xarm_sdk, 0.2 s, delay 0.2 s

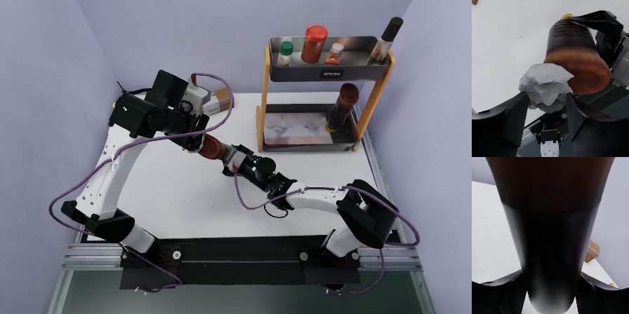R 304 44 187, 65 76 -6, 68 -54 50, 54. L 262 141 334, 47 -36 -80, -56 -83 3, 49. Camera -161 19 949, 51 0 -86, 0 -100 0
right.set_servo_cartesian([304.3, 44.0, 187.1, 96.9, -59.6, 133.5])
right.set_gripper_position(486)
left.set_servo_cartesian([262.3, 141.2, 333.5, 177.5, -36.3, -32.9])
left.set_gripper_position(437)

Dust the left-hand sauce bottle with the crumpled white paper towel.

right.set_servo_cartesian([306.4, 43.2, 194.3, 93.0, -59.7, 136.3])
right.set_gripper_position(132)
left.set_servo_cartesian([240.2, 99.8, 339.2, 180.0, -39.1, -42.7])
left.set_gripper_position(54)
